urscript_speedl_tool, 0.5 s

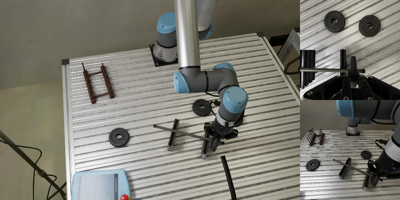R 274 1030 481, -1 100 1, 96 1 -28, 17. Camera 1126, 0 84 55, 100 0 0

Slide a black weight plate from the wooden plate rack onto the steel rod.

speedl(in_tool([-0.001, -0.009, 0.000, 0.00, 0.00, 0.00]), a=5)
rq_move(255)
